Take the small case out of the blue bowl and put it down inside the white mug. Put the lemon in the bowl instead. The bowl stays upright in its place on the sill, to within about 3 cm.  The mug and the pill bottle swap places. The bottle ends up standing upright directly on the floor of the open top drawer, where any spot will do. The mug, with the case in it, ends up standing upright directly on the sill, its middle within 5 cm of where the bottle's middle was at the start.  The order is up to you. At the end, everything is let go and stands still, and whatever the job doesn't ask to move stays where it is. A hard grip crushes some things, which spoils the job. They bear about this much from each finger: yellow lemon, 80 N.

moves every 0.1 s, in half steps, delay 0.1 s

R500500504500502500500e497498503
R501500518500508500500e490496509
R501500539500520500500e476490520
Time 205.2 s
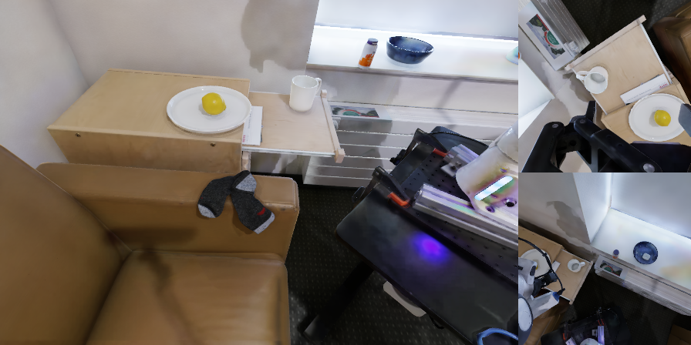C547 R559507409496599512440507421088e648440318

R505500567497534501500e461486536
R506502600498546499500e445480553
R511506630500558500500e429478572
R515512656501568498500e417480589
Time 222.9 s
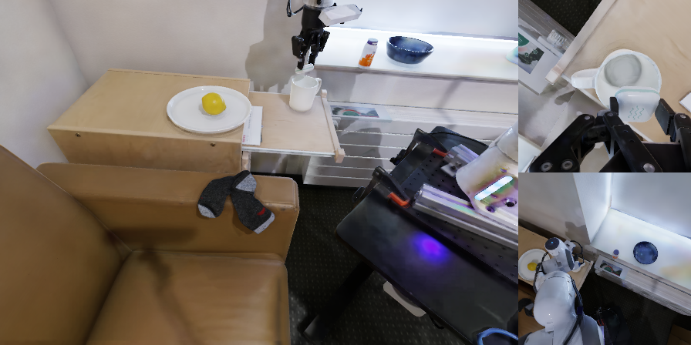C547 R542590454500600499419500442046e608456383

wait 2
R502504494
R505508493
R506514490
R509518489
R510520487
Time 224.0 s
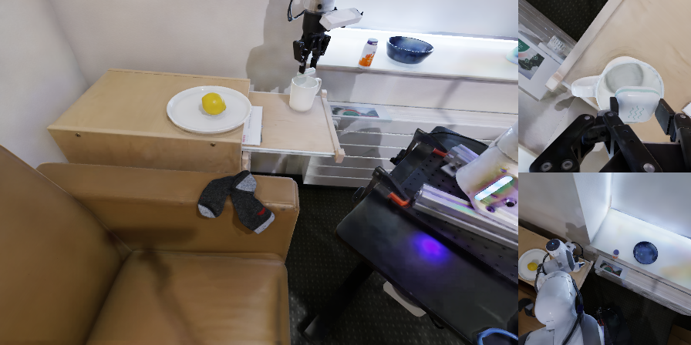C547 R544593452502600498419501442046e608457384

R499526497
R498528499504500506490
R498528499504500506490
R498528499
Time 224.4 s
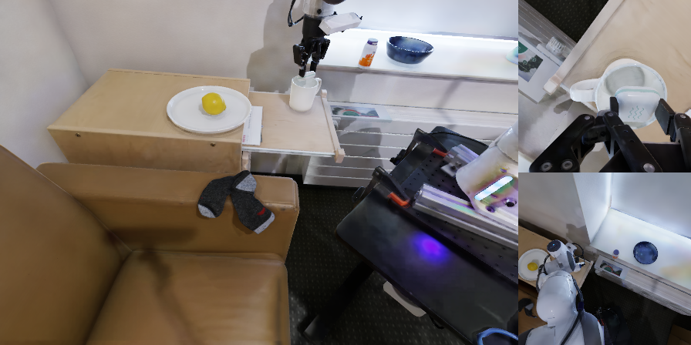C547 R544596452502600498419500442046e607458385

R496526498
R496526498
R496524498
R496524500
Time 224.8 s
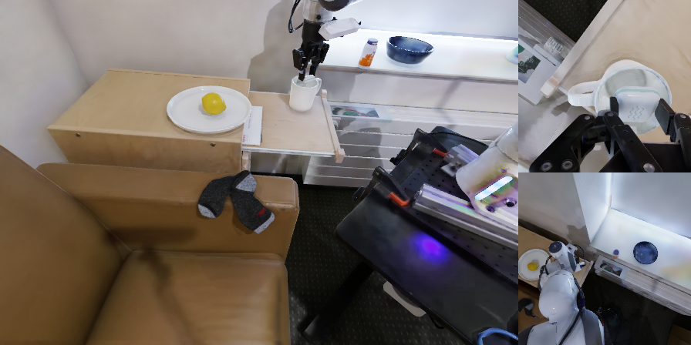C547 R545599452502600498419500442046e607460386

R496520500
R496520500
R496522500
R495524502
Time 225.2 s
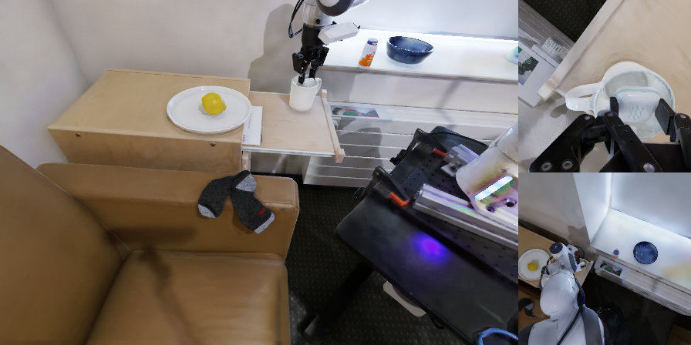C547 R545602451502600498419500442046e606461387

R495524502
R495526502
R495526502
R494526504
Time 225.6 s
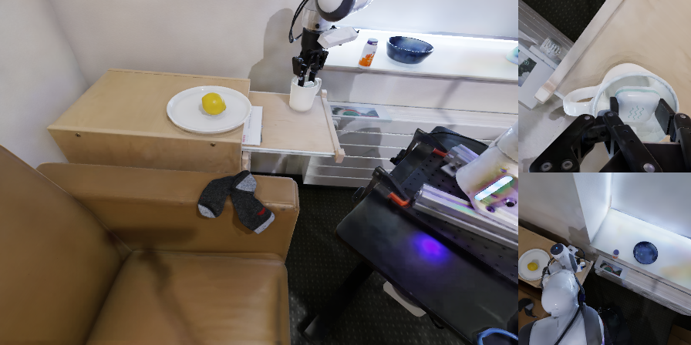C547 R545605451502600498419500442046e606462388

R492526503
R491524505
R491524505
R491524507
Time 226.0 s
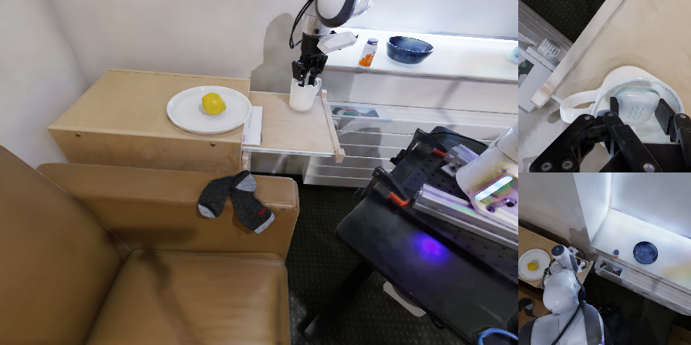C547 R545608451502600498419500442046e605464389

R491520507
R491514507
R491510507
R491506507
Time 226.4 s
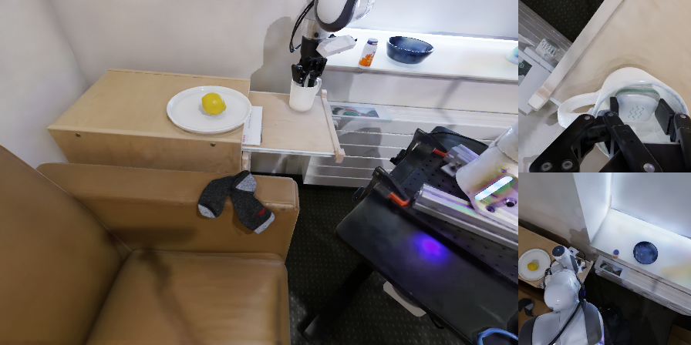C547 R545610451502600498419500442046e604465390

R491504507
R494504504
R497504501
hold
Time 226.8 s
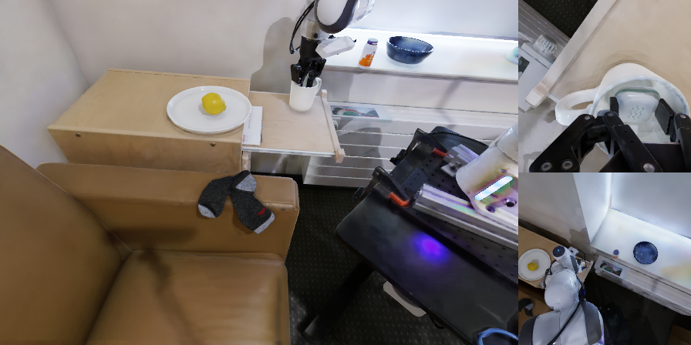C547 R544610452500600499419500442046e604465391

hold
hold
hold
hold
R501498498500500500514
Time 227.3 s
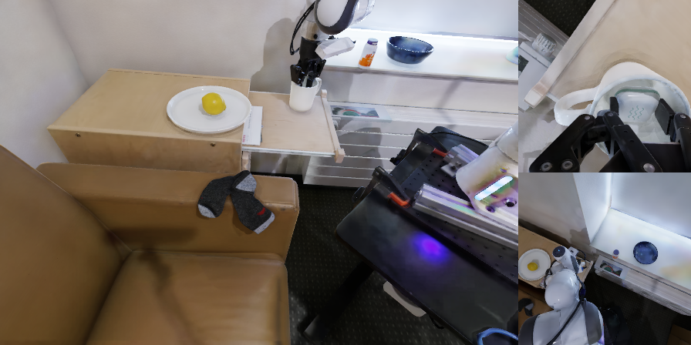C547 R544610452500600500419500442046e604465391

hold
hold
hold
hold
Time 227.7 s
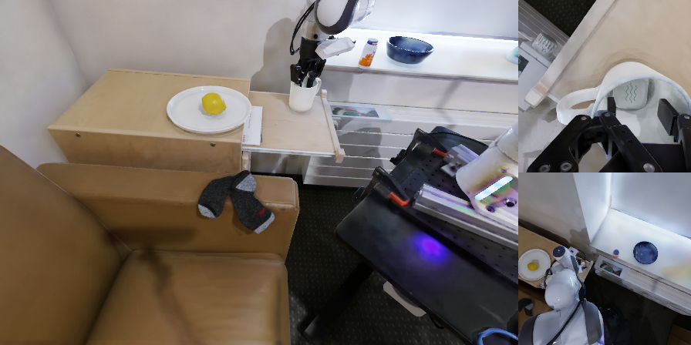C547 R544610452500600500419500442051e604465391

hold
hold
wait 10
R501498498498500499493
R501498498498500499493
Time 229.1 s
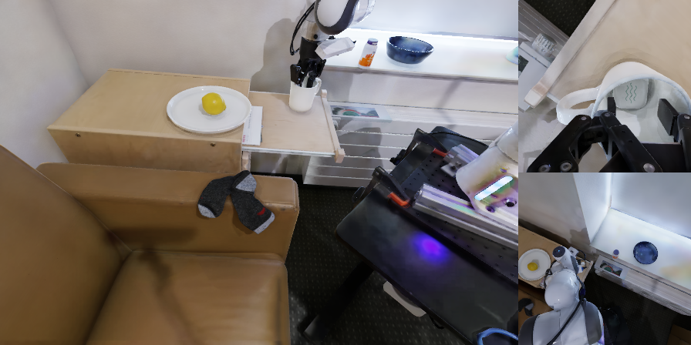C547 R544610452500600500419500442051e604465391

R503498499498500499493
hold
hold
hold
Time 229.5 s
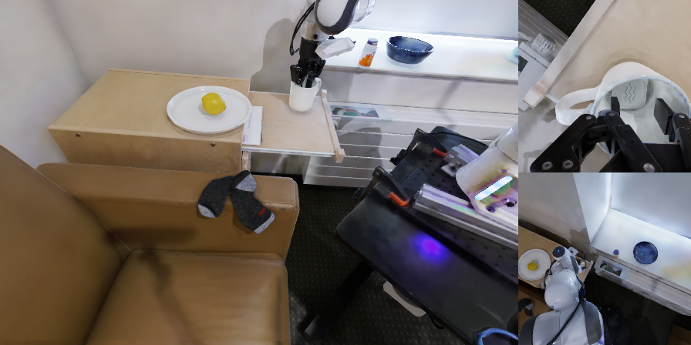C547 R544610451500600500419500442044e605464390

R500500500500500500500
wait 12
R500452500
R500404500
R497362497
R495338491
R474372474498496499500
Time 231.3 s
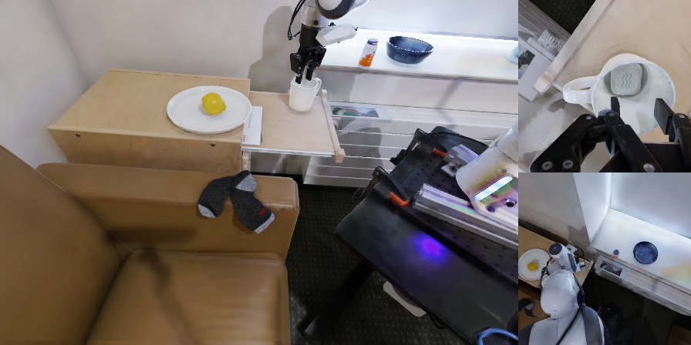C547 R542595453500600501418501442044e607459385

R452418460497490501500
R432460450496488500500
R443490459495490502500
R436502462495490502500
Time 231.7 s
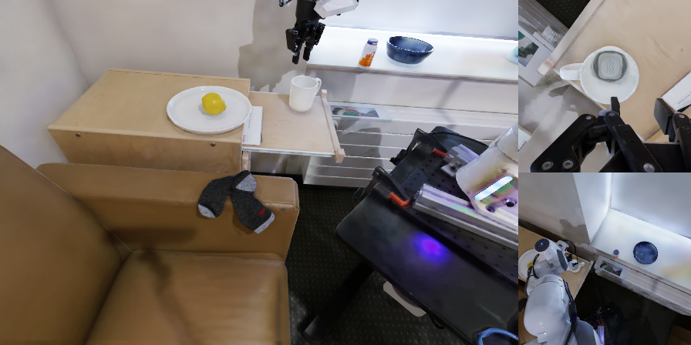C547 R534583447500600502422502438044e608453378

R427504467495490502500
R414506466496488500500
R423508477496492500500
R418512479496490500500
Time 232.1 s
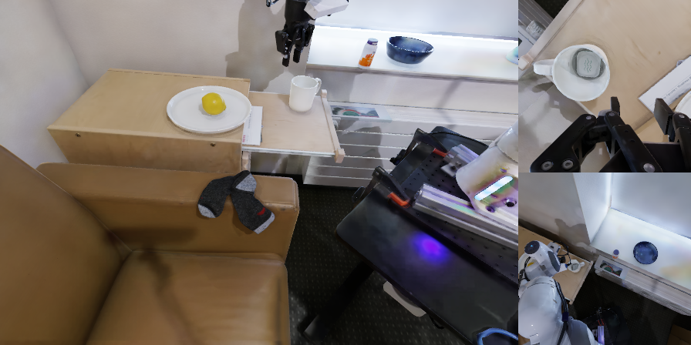C547 R525583440500600501425501433044e605454377

R414516482496488500500
R407518479496486498500
R421518487498490499500
R417518487498490499500
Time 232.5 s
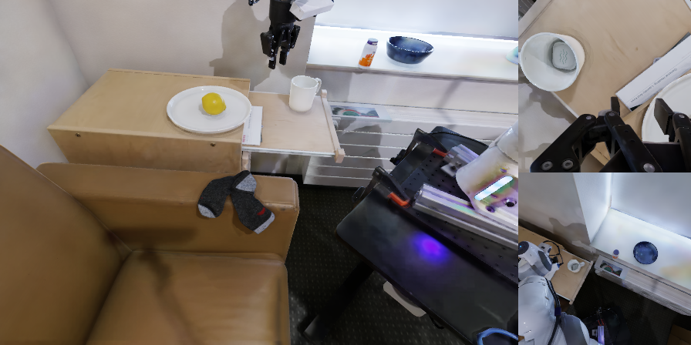C547 R514583434500600500430500429044e600456378

R413518485498488499500
R406518482499486497500
R418518488499488497500
R416518484499488497500
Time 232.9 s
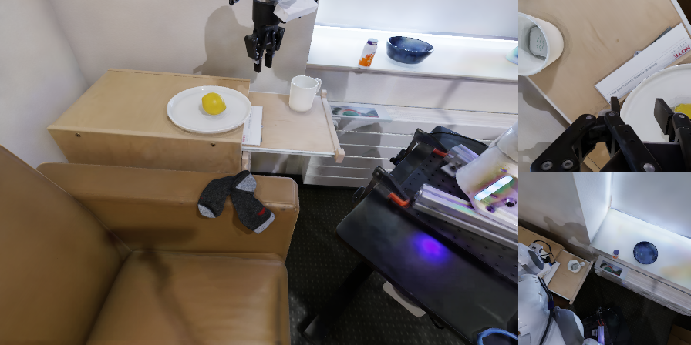C547 R503583429500600500435500424044e595459378

R414520483498488499500
R404520481498488499500
R420520488498490499500
R417522487499492497500
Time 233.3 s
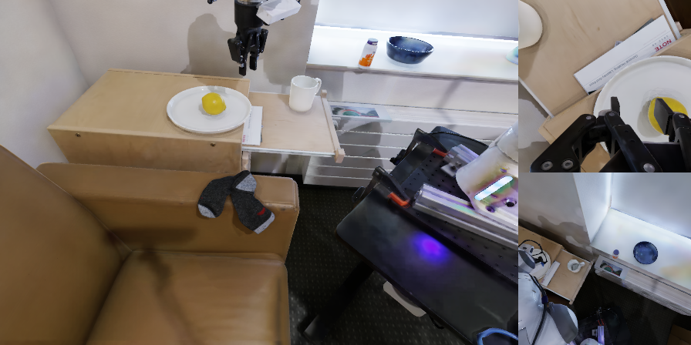C547 R492583423500600500440500420044e590464379

R413524485499492497500
R408526481499494497500
R417526485498494499500
R428534490
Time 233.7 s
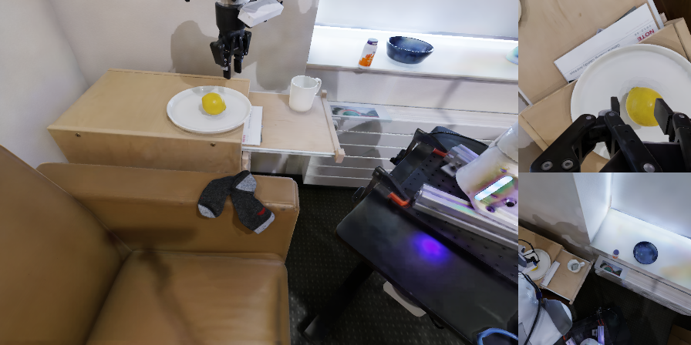C547 R482584418500600500443500418044e584469379

R441540497
R449542503
R455540505
R461536505
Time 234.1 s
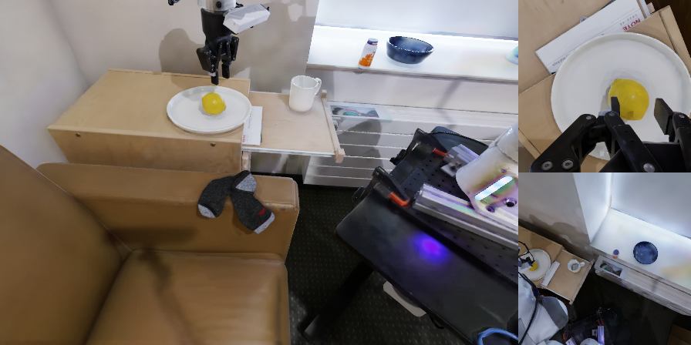C547 R475587416500600499444499417044e580473379

R466532508
R471530507
R473528508
R473528508
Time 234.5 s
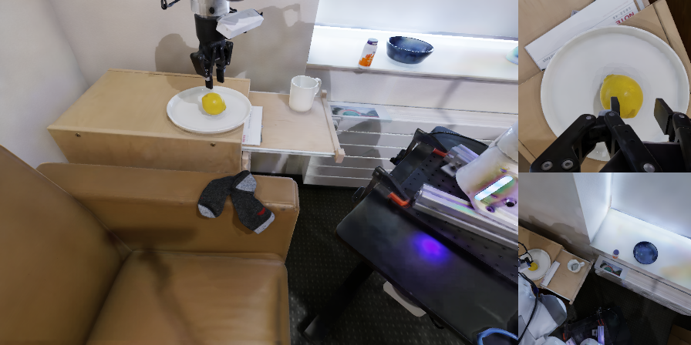C547 R472589414499600499444499417044e577477380

R475530507
R479526509
R484524513
R489520515
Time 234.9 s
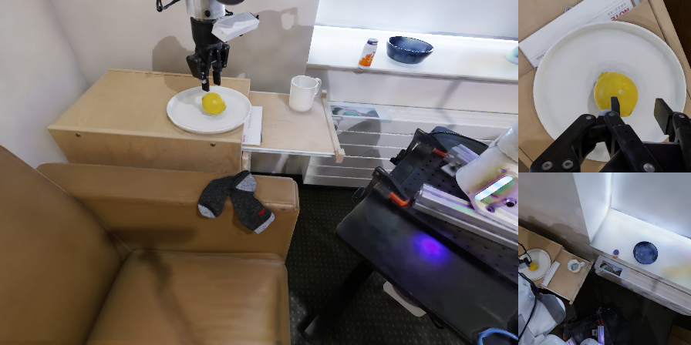C547 R470591413499600498444498417044e576478380

R491520516
R491518516
R494520515
R493518512
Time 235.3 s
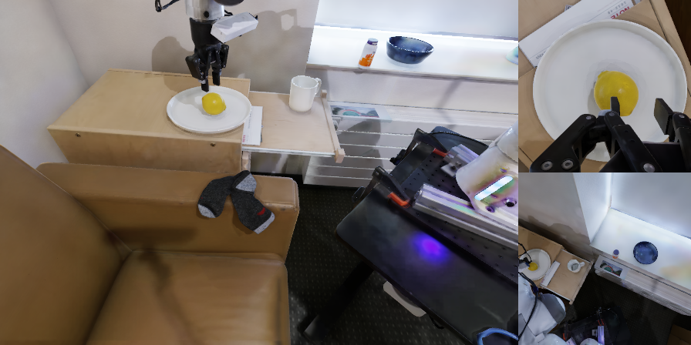C547 R470591414500600499444499417044e575480380

R494514508
R494506504
hold
R500496500
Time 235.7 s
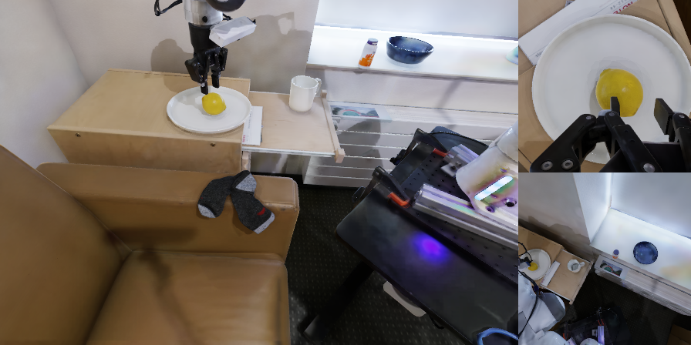C547 R469594415501600499444499417044e574482380

R503494499
R504496500
R504498500
R504498500
R504498500
R504498500
R504498500
R505498498
R503498497
R503498497
R503498497
R503498497
R503498497
R503498497
R504502502500500500540
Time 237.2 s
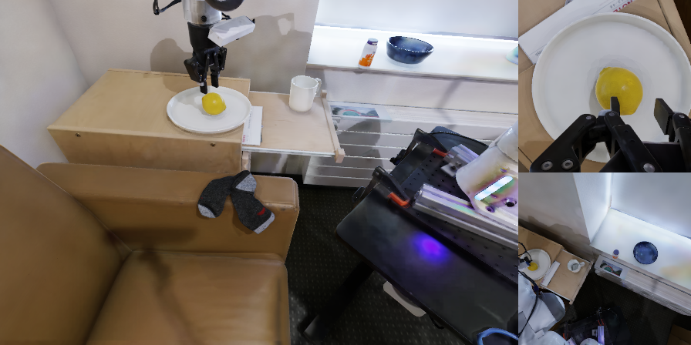C547 R469593415501600499444500417044e574482380

R505508504500500500540
R505514509502502501540
R504518510502502501533
R502520512502500501524
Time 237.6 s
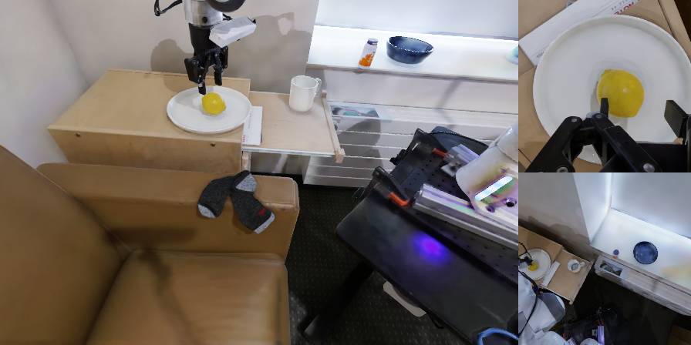C547 R470594416502600499444500417073e574482380

R497522512501500503515
R495524513501500503506
R492526514
R490528513
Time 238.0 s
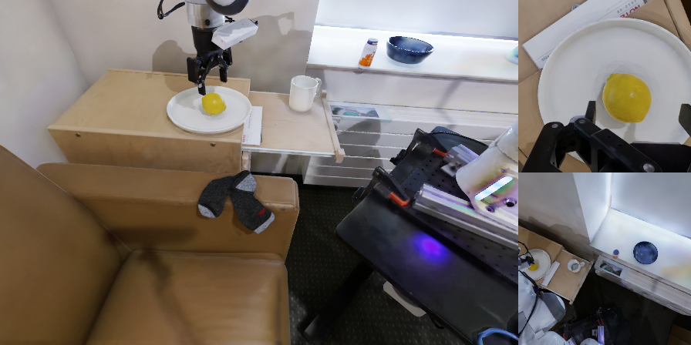C547 R472596417503600500443502418089e574482380

R487532510
R484534506
R482536506500500506500
R480538507500500506500
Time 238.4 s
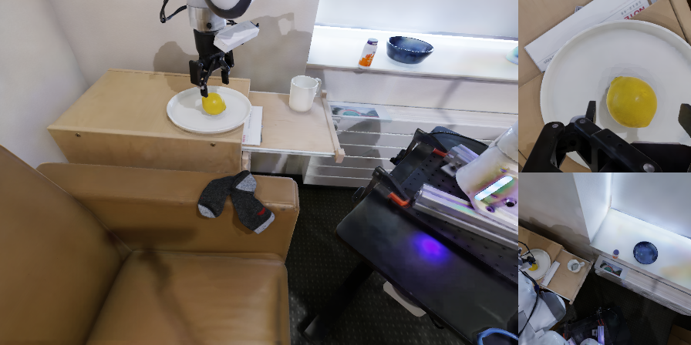C547 R473598417504600500443502418088e574483381

R478538506500500506500
R478538506500500506500
R475536507501500507500
R475536509501500507500
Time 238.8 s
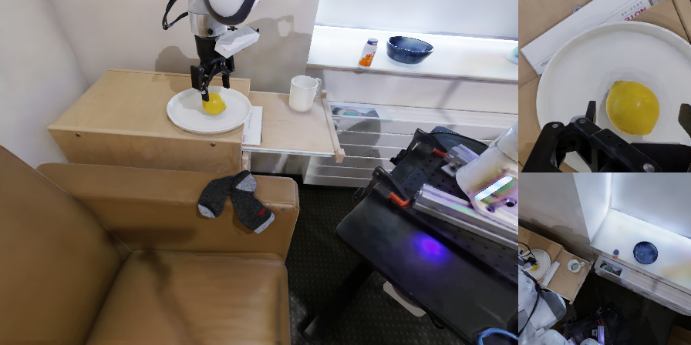C547 R473601417504600500444502417088e573484381

R475536509501500507500
R475538509501500507500
R475538509501500507500
R473538508501500507500
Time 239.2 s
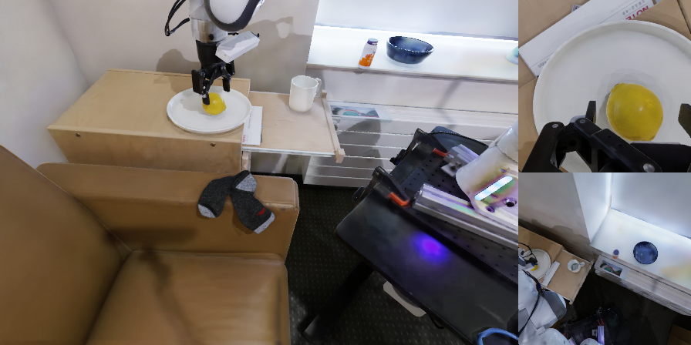C547 R473604417504600500444502417088e573486382

R473538508501500507500
R473538508501500507500
R473536508501500507500
R473536508501502507500
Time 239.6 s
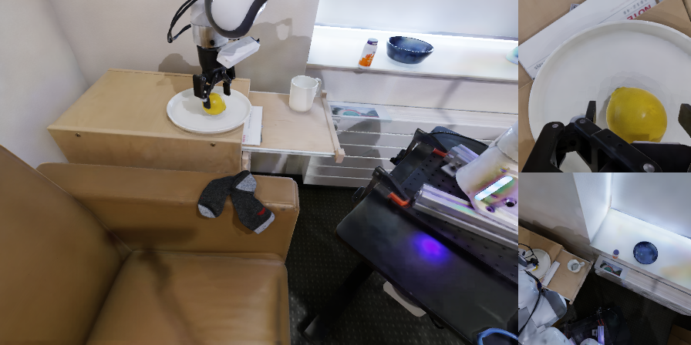C547 R474607417504600499444502417088e573487382

R470530509501502507500
R470526509501500507500
R470522509501500507500
R470518509501500507500
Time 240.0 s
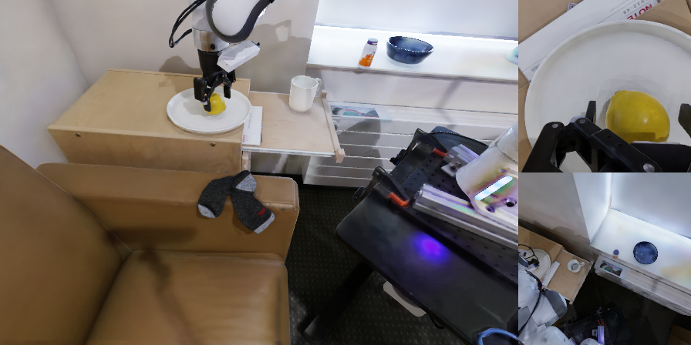C547 R474609417504600499444501417088e572488382

R472518510501500507500
R472518510501500507500
R476518510
R482514506
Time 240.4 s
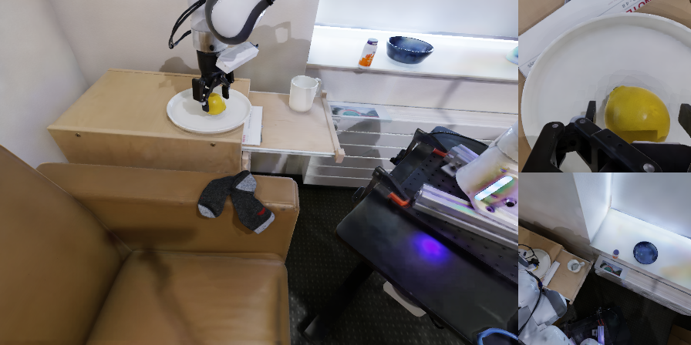C547 R471610418501600500444501417088e572490383

R490506504
R495500502
R499496502
R502494501
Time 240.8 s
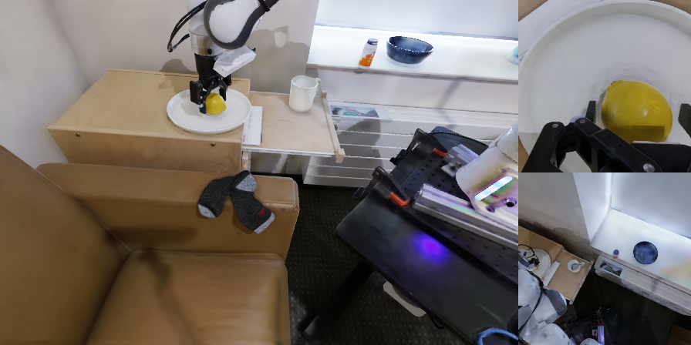C547 R469611418500600500443500418088e571492383

R504496500
R505498498
R505498498
R505498498
R505498498
R505498498
R505498498
R505498498
R505498498
R505498498
R505498498
R505498498
R505498498
R505496498
R504496500
R504496500
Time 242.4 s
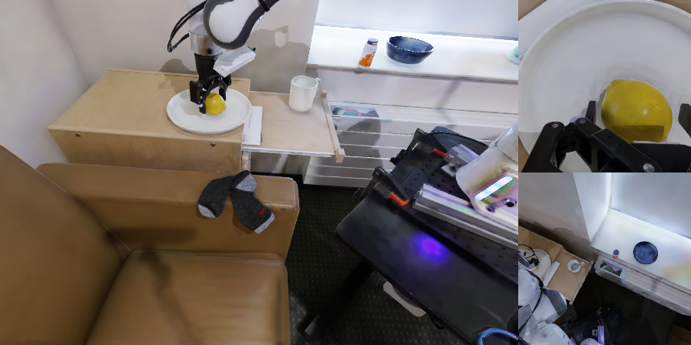C547 R470611418500600500444500417088e571492383

R503496499
hold
hold
hold
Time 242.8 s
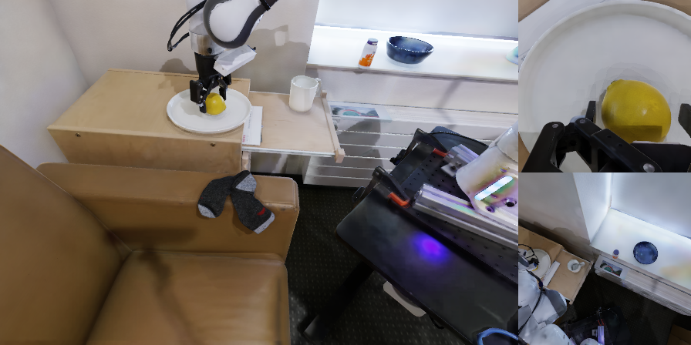C547 R470611418500600500444500417088e571492383

hold
hold
R500500500500502500460
R500500500500502500460
R500500500500502500460
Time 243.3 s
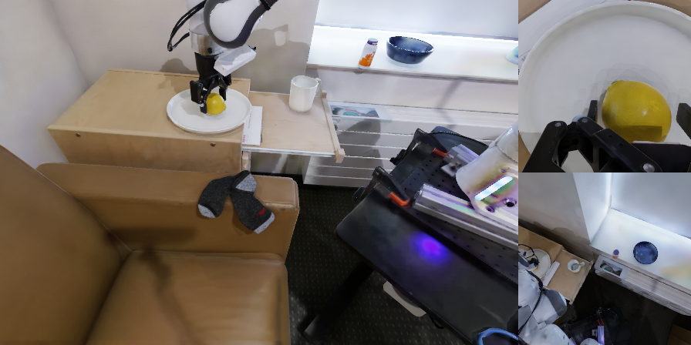C547 R470611418501600500444500417076e571491383

R500500500500502500460
R498500499500500500460
R498502499500502500460
R498502499500500500460
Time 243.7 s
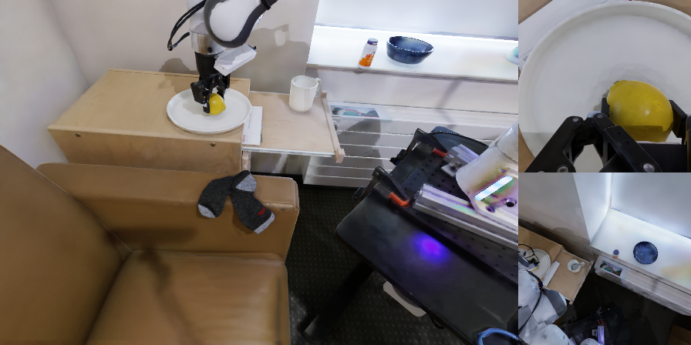C547 R470611418501600500444501417063e571491383

R498502499500500500460
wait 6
R510456502
R520410504
R546398510500502500490
R570398514
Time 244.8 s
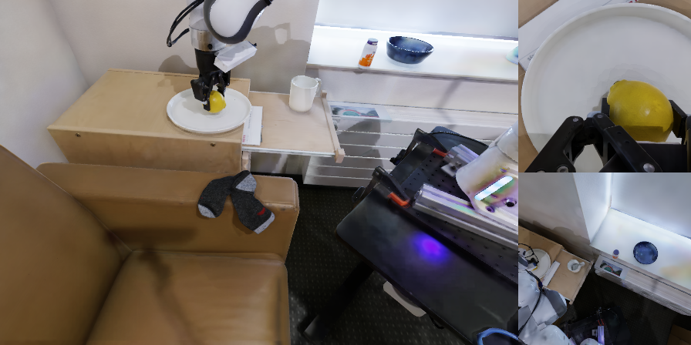C547 R471605419501600501444501417063e573487383

R590414514
R582440506
R585454505495502502490
R584462502496502505490
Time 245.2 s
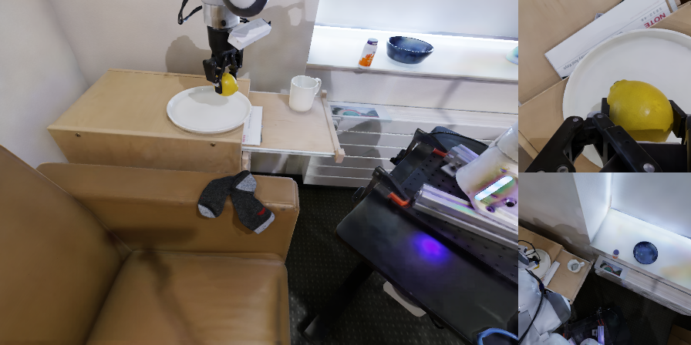C547 R483595423503600502442503419063e581476383

R586464506495502507490
R569468505497500507490
R573468507497500507490
R574468509499500508490
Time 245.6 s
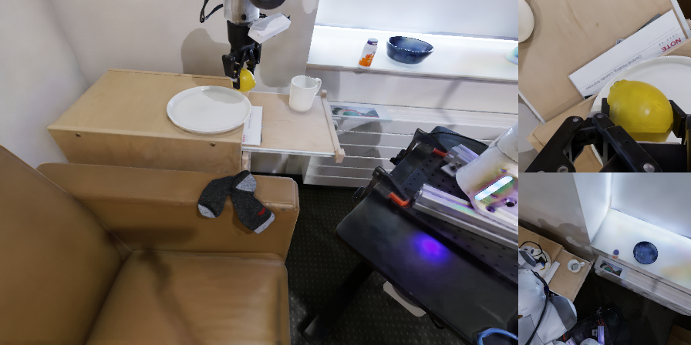C547 R495593426505600501440503420063e588469383

R580468510498502510490
R566470508498500510490
R567470511498500510490
R571470512498502510490
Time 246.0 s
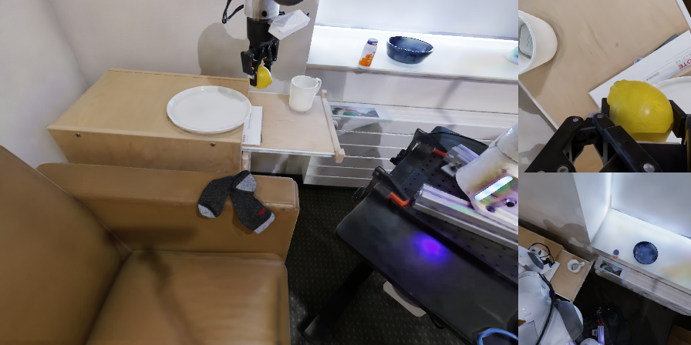C547 R508592428505600500438503422063e595463382

R576470515498502510490
R562470513501502509490
R563470515501502509490
R565468516501502509490
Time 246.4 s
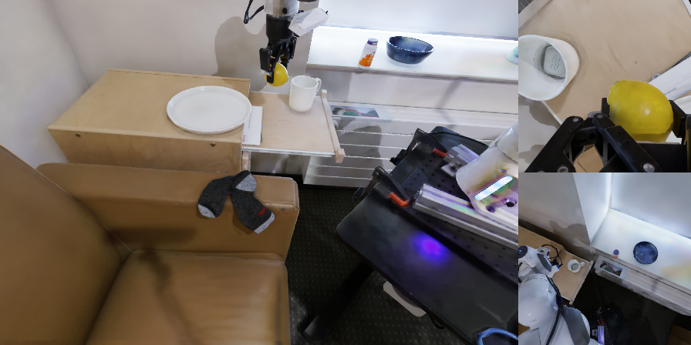C547 R520591431505600499436503424063e601458381

R570468519500502511490
R556470517502500512490
R559470520502500512490
R562470522502500510490
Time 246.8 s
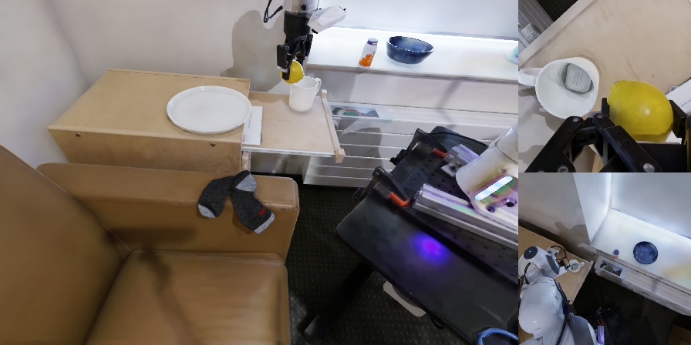C547 R532589434505600499434502425063e607454379

R569468527502502510490
R555470523502502510490
R556468528502502510490
R559468529502502510490
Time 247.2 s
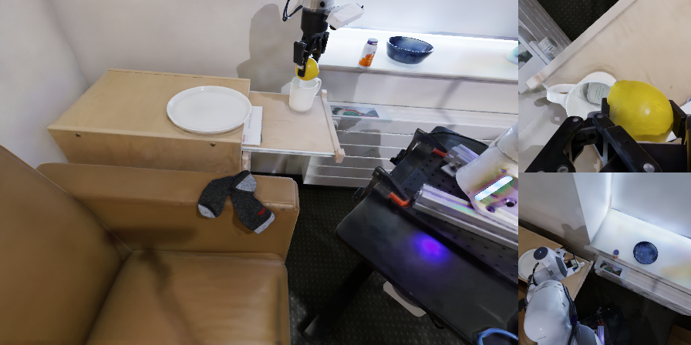C547 R544588438505600498431502427063e612451376

R566468534504502510490
R552470530504500510490
R555472534504500510490
R558472537505500509490
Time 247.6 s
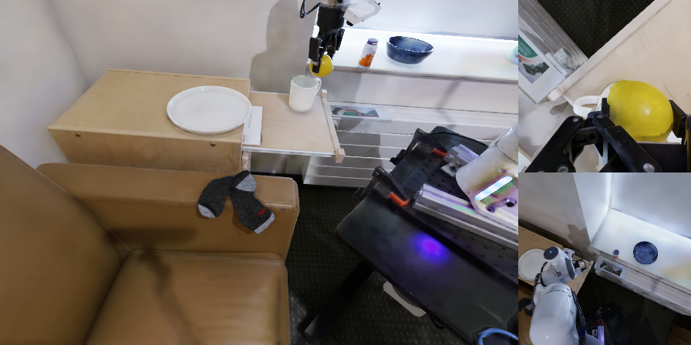C547 R555586441505600497430501429063e616448374

R567470543505502509490
R553472539505502509490
R555472540507502509490
R558472544507502509490
